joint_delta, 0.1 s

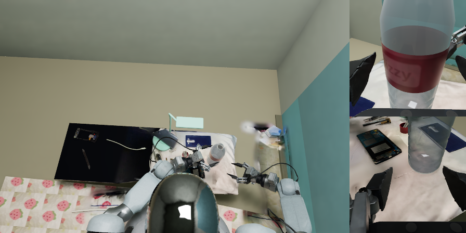R joints -70 44 21 70 26 23 -64, 359 -271 87, 37 84 -41, 91 -41 -1, 61. L joints 54 -77 8 -81 -8 -5 30, 419 -180 155, 40 -90 -18, -92 -40 0, 92. Camera 31 14 1390, 43 3 -90, 6 -100 0

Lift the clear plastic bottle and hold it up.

R500500500500500500500499 L482494521519492497483500
